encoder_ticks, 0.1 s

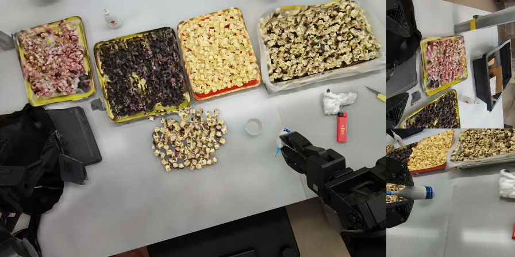R joints 45 -17 -10 -133 -124 1 -47, 287 -246 105, 57 26 -78, -82 10 -57, 24. L joints 7 7 19 -116 -13 47 -42, 482 326 129, 78 -23 -59, -27 -96 1, 92. Camera 306 -77 861, 10 4 -99, -28 -96 -7
2560,1859,1933,531,632,2064,1513,24,2132,2123,2259,727,1900,2584,1571,92

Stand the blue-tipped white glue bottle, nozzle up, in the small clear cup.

2471,1877,1927,577,440,1976,1439,12,2132,2123,2259,727,1900,2584,1571,92
